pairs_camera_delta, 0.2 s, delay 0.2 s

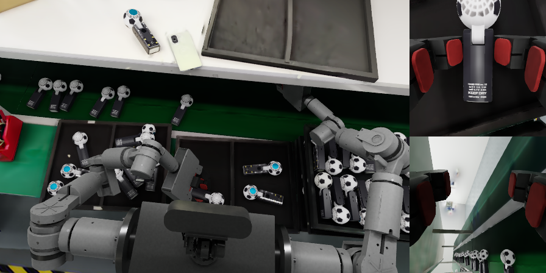R 258 -352 1224, -51 -69 51, 24 46 86, 106. L -5 261 1185, 36 52 78, -37 84 -40, 25. Camera 1226, 2 -41 -91

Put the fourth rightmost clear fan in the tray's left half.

R: position x=+4 y=+0 z=+2 rotation rx=+0.3 ry=-0.7 rz=-0.1 | L: position x=+0 y=+0 z=+0 rotation rx=+0.1 ry=+0.3 rz=+0.4 grip=+34
